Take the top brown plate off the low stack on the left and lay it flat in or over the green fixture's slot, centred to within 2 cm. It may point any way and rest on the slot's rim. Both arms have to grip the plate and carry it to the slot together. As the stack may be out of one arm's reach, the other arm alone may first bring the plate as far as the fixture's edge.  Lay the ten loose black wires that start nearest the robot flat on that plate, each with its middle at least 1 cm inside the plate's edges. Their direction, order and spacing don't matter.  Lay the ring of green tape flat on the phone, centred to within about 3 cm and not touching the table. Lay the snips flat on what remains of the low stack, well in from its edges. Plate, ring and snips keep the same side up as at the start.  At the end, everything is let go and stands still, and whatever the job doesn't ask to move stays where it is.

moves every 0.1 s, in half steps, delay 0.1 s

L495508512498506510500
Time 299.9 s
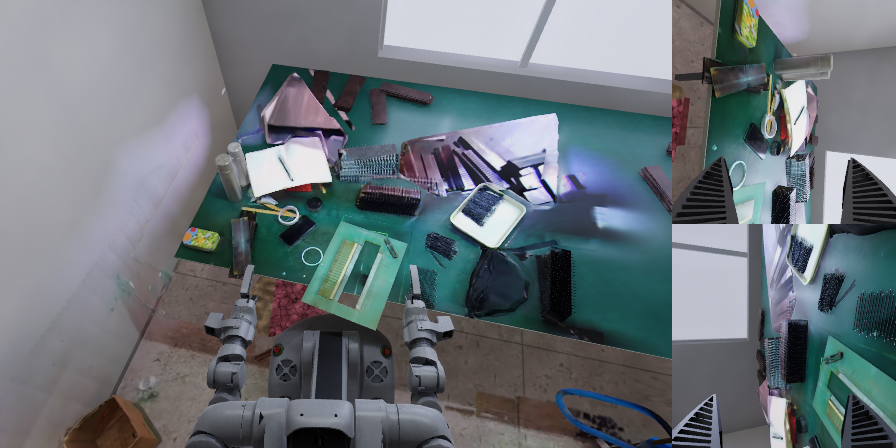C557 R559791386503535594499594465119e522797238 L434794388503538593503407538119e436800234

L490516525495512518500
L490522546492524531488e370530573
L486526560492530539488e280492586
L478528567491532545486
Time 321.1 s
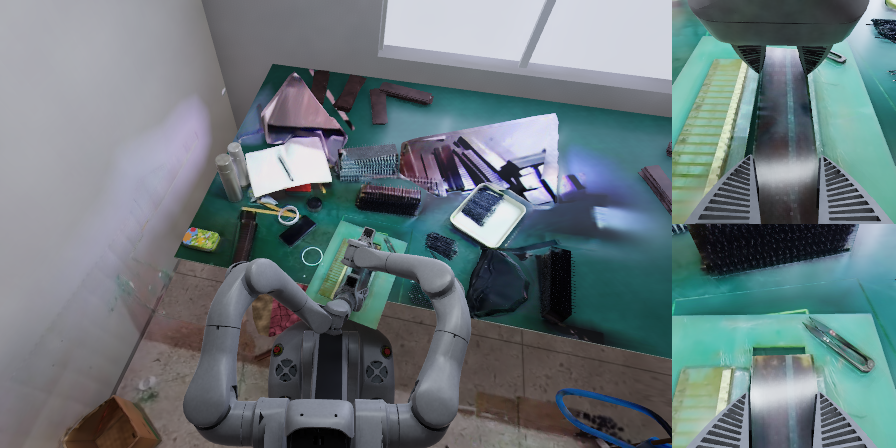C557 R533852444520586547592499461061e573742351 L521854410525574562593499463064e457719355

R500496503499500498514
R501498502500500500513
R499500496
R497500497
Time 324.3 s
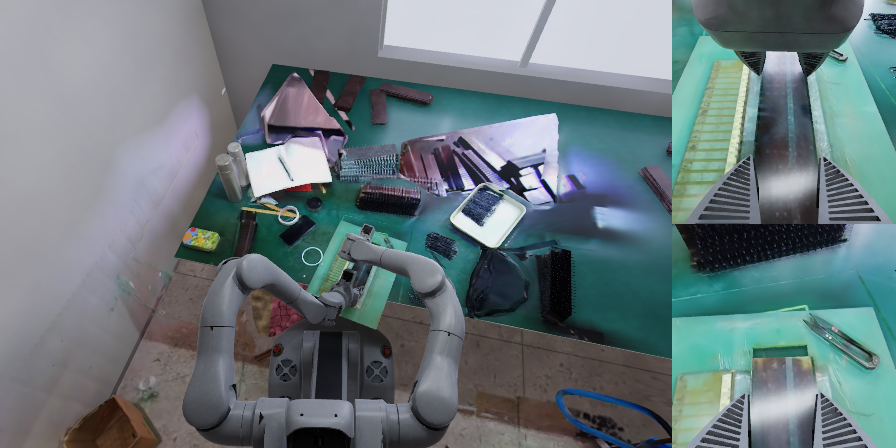C557 R532853446522588542590498456069e568744353 L518852412527577558591499458070e452714355

hold
hold
hold
hold
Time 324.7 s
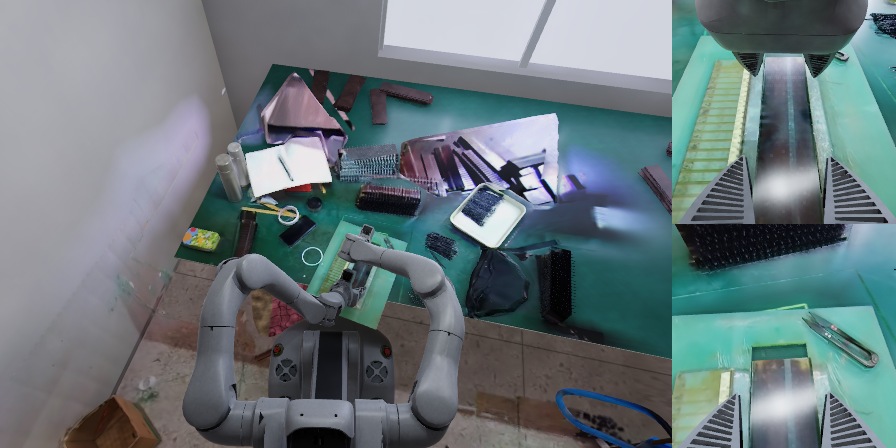C557 R532854446522588542590498456079e568744353 L517853412527577558591499458078e452714355

hold
hold
R501474502 L500478500
R501450502 L500456500
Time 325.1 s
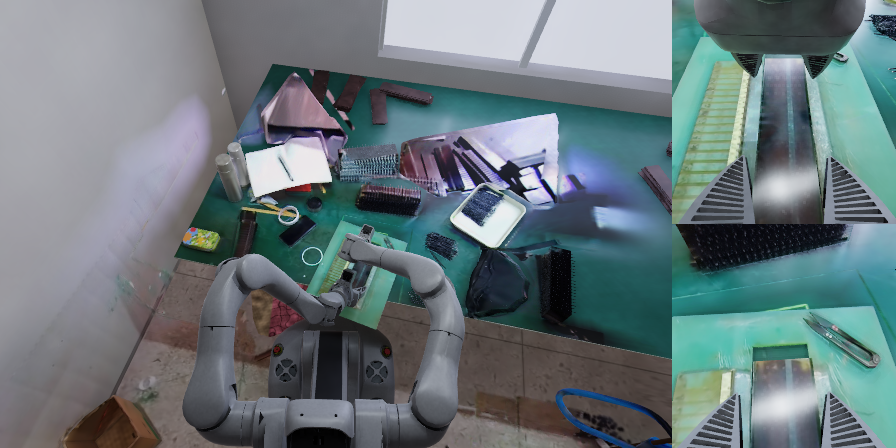C557 R532853446522588542590499456079e569743352 L518852412528577558591499458078e452714355

R522450504502478499492 L471454525501482502505
R543462507503458500492 L439468545500464503505
R565480504502450499487 L427486559501454502508
R568490505500446500491 L420496567503448500507
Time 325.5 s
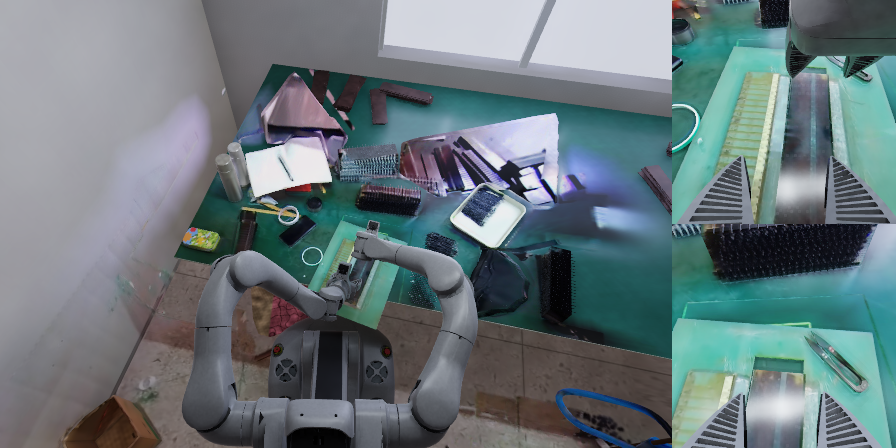C557 R537846447513587547597499475068e579736350 L510845418517577562596500473083e450710355

R571496502500446500487 L419506563502448499509
R571496502500448500491 L421510561502448499506
R569496503502450499488 L418510564503446500508
R572496504502450499492 L421510561503448500507
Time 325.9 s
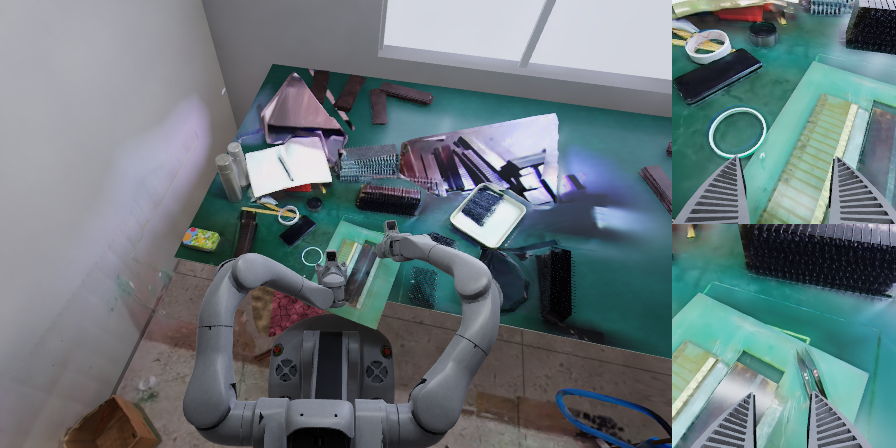C557 R550846448490587549598500521047e592731342 L490845433489575565599500516093e451717356

R555510502500464500494e522514483 L422510557502450499508
R541520504500478500500e509524492 L424510556502450499506
R517524496499490498500 L446520539500464500505
R510512496 L472534519498478501500e510556499
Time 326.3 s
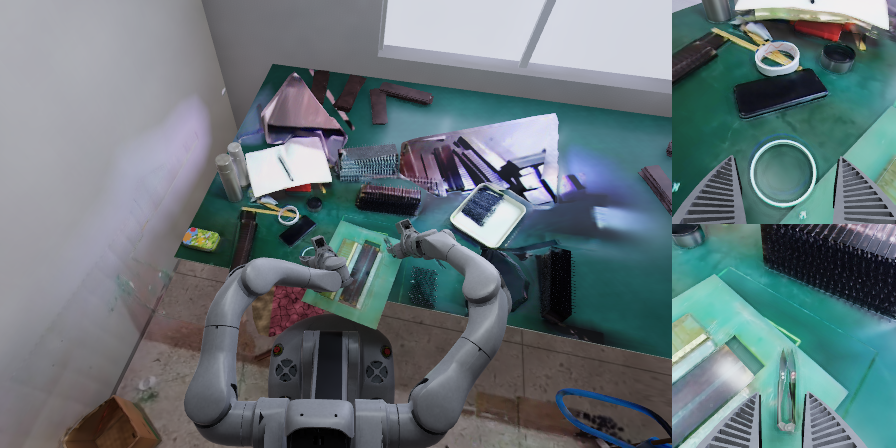C557 R557847448480586546592500539041e596732339 L476846444470574561589499545100e454725356

R503504497 L490526504497490500500e501536502
R503504497 L493520492
R503504500 L497506497
R503504500 L499504496
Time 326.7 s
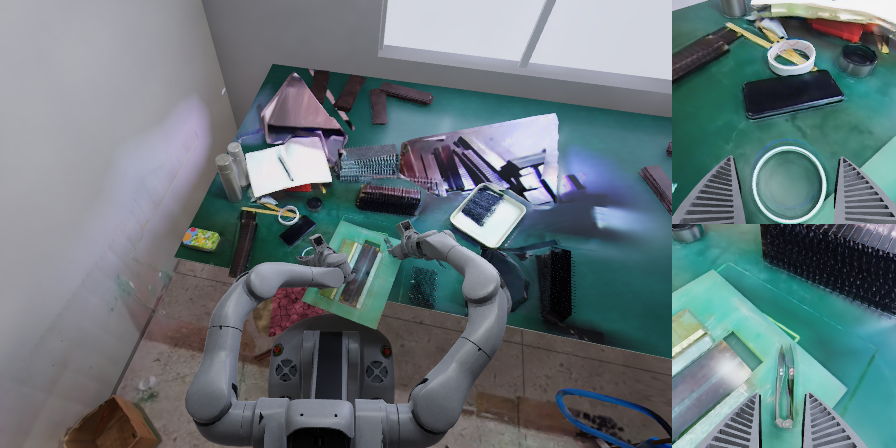C557 R558848448481587546592499540041e596732339 L474850446466574558586500551102e455731356

R503502500 L499504496
L499504496
hold
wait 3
R493510517498504501500 L503510500500500500488
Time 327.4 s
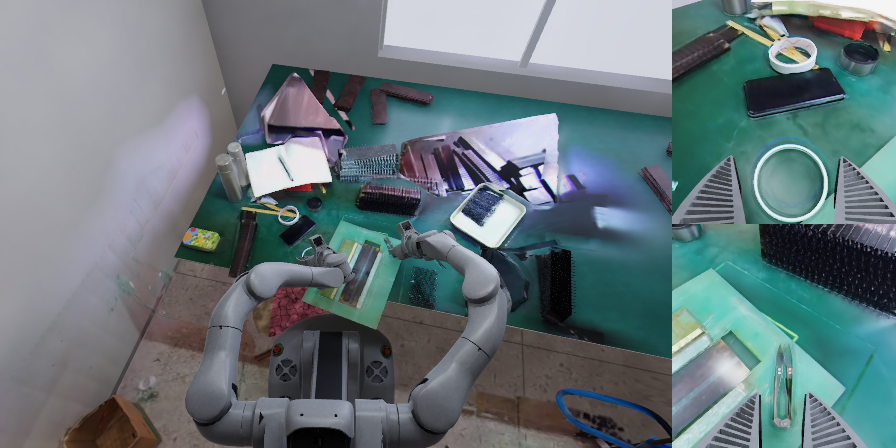C557 R558848448481587546592499540041e595733340 L474850445466574558586500551102e455731356

R486520533500508503500 L504520502500500500488
R483528523 L504524499500500500494
R488534508 L502522499
R490518504500500503473 L503512500500500500481
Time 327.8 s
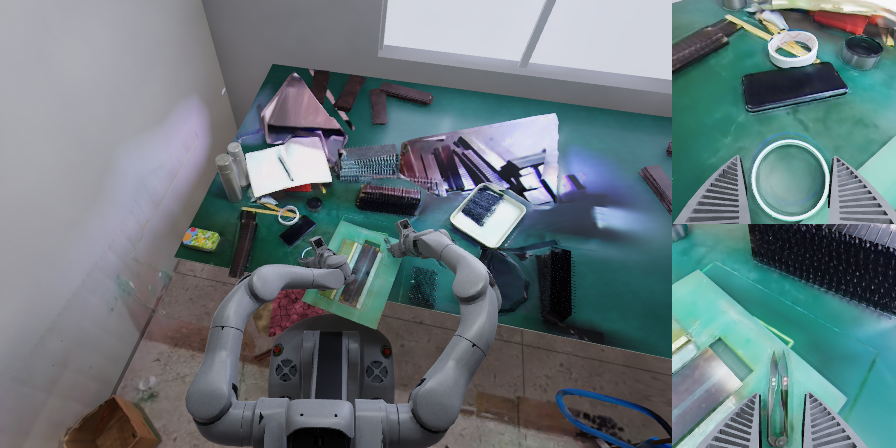C557 R558854452483587547593499536041e592737342 L474854445466574557586500551089e456734356

R490504504500500503473 L503502500500500500481
R490496504500500503491 L503498500500502500492
R491496502500500503493 L501498502500502500493
R493496501500500503493 L501498502500500500493
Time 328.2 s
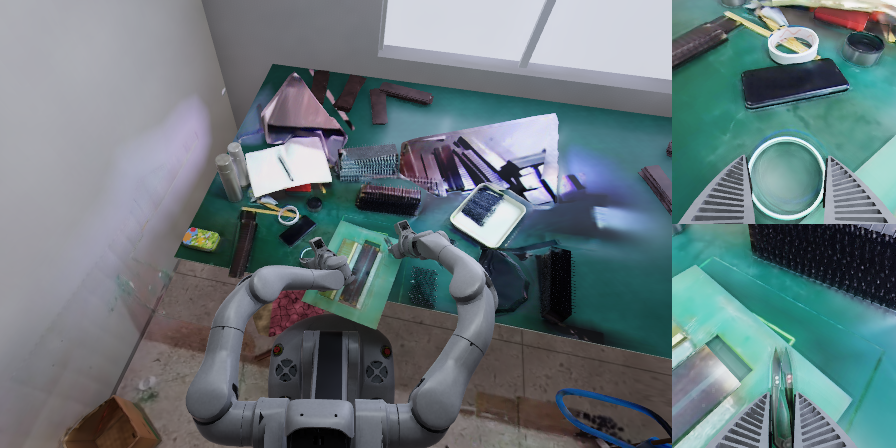C557 R557855453482587547593499537020e591738343 L474855445466575557586500551078e457734356

R493496501501502502493
R496498501
R497496503
R497472503 L501478502
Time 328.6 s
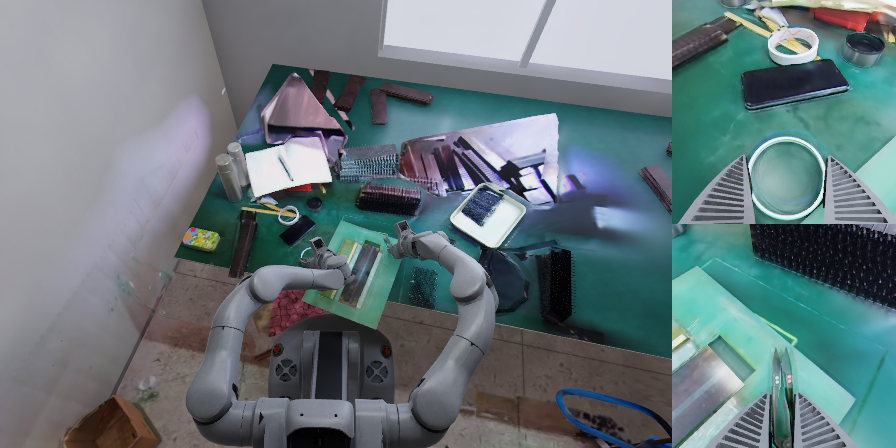C557 R557855452482587547593500536020e591737343 L474855445466575557586500551078e456733356

R496450501 L501454502500502500490
R464452495499512498490 L485454534502522499490
R430462490499522498490 L467466563502538499490
R401482478499524498504e484508512 L451480577501546502490
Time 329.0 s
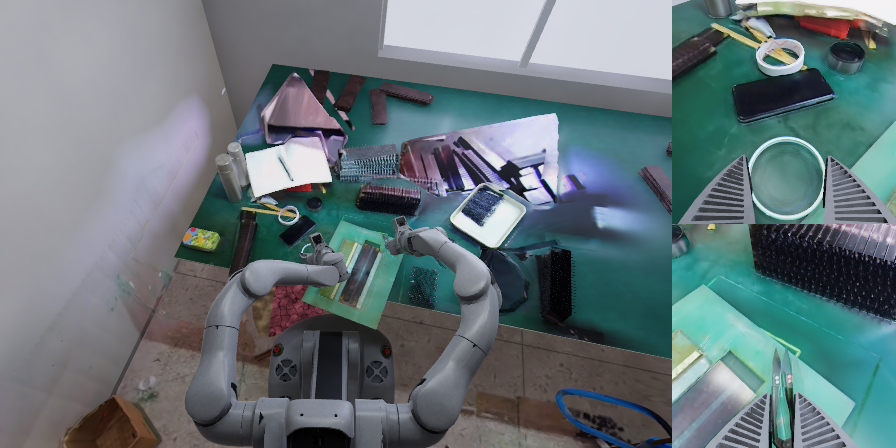C557 R552847453485586548596500530020e591734343 L474849449473575561591500541078e450728357

R395496477500526500500e473524515 L452490582501550502490
R396516466497528500500 L449496582500552500490e418488503
R393512471499528498490 L448494583500550500490e429500501
R387508474499526498490 L449506560498534501490
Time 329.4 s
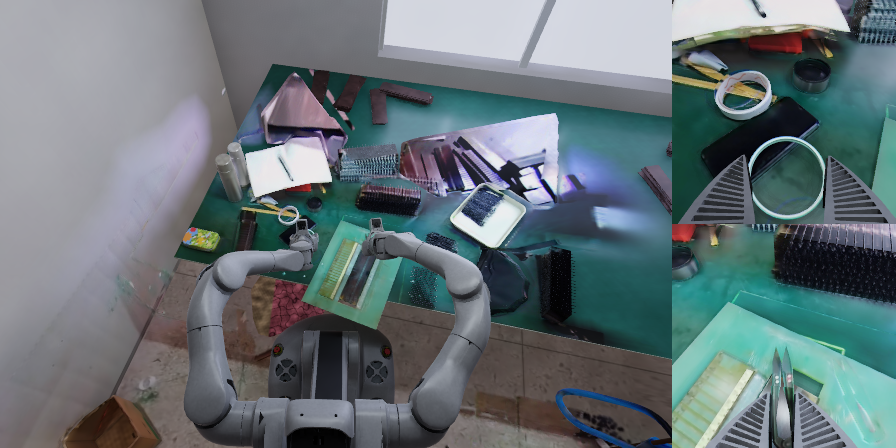C557 R531845449495586550600500509020e584737347 L467847466498574567600500503078e436723359

R388510473499528498504 L462518541498524501490
R408508477499522498500e429530522 L483514520500514500490
R426508479500516500500 L490506504
R464508486500510500490
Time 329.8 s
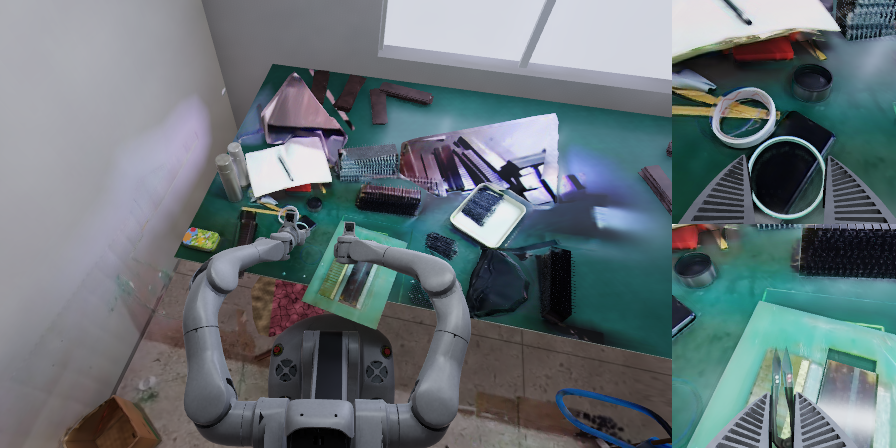C557 R511845446504586550600500491020e571742352 L461849473508575566599500488078e432726359

R488506492
R503502497499502498504 L497498503501500502504
R503500497 L497498503
R503502495 L498498504500500500490
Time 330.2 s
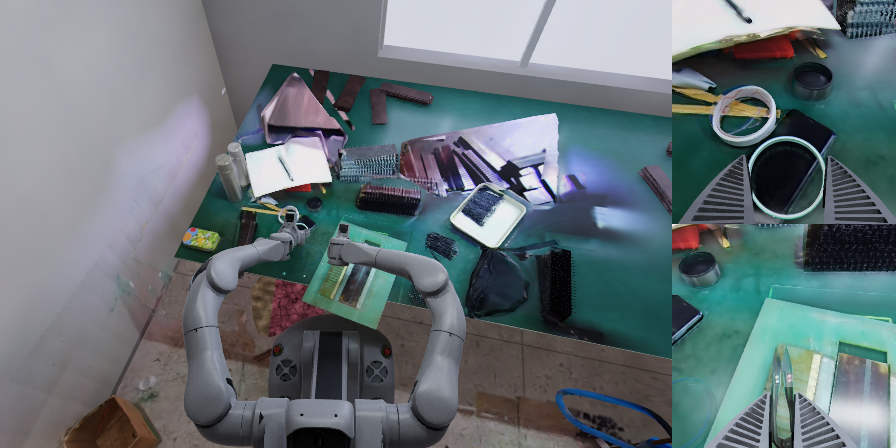C557 R508845445505586550599501488020e567744353 L461849473508575566599500488078e431726359

R503502495499500498490 L500498503
R502502496
R502502499499500498504
R500500497
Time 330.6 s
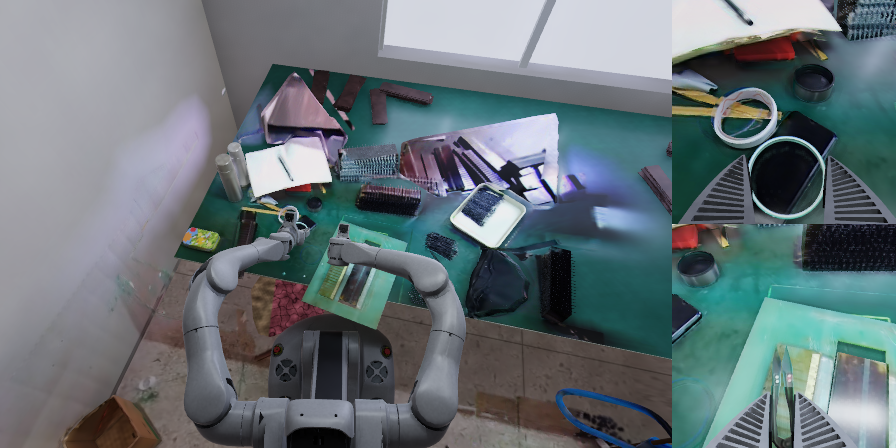C557 R508846445506587550599500488020e567744353 L461849473508574566599500488078e431726359

hold
R500500500500500500490
hold
R500500500500500500504
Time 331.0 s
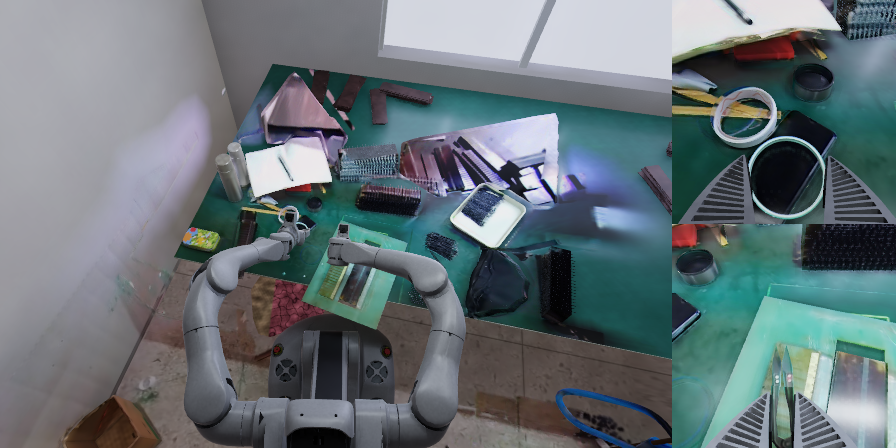C557 R508846444506587549599500488020e567744353 L461849473508575566599500488078e432726359

L500508503
L500516506
L501514502500500500515
R500500500500500500490e500486503 L502508499500500500515
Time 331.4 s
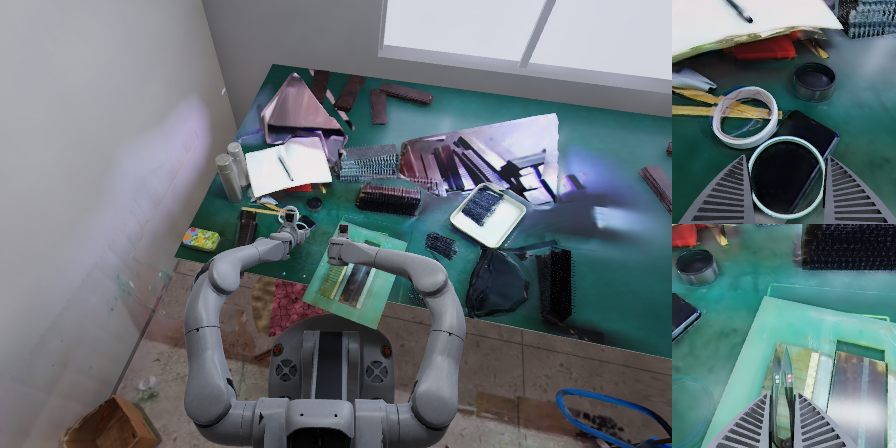C557 R508846444506587549599500488020e567743353 L461851474508575566599500488079e432727359

Re500486503 L500502500500500500510
R501494507503500500504
R501498504
hold
